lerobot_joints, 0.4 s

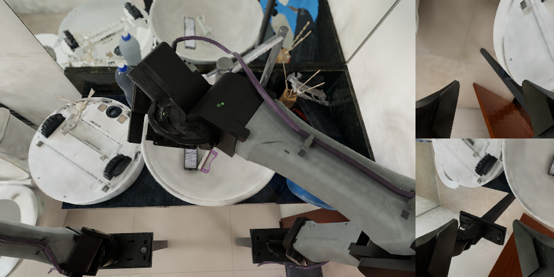R joints 52 87 84 -50 0 55, 211 93 352, 36 48 -80, 5 -87 -50, 72. L joints 69 122 94 -59 27 44, 192 576 177, 45 -11 -89, 35 -89 29, 85. Camera 20 0 811, 37 -3 -93, -3 -100 2
{"right_j1.pos": 52.4, "right_j2.pos": 87.1, "right_j3.pos": 83.6, "right_j4.pos": -49.7, "right_j5.pos": -0.4, "right_j6.pos": 55.2, "right_grip.pos": 83, "left_j1.pos": 69.3, "left_j2.pos": 121.6, "left_j3.pos": 94.3, "left_j4.pos": -59.2, "left_j5.pos": 27.4, "left_j6.pos": 43.8, "left_grip.pos": 98}

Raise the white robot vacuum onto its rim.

{"right_j1.pos": 45.6, "right_j2.pos": 83.5, "right_j3.pos": 84.0, "right_j4.pos": -64.7, "right_j5.pos": -2.7, "right_j6.pos": 36.9, "right_grip.pos": 91, "left_j1.pos": 74.7, "left_j2.pos": 124.9, "left_j3.pos": 90.5, "left_j4.pos": -63.8, "left_j5.pos": 41.1, "left_j6.pos": 36.3, "left_grip.pos": 99}
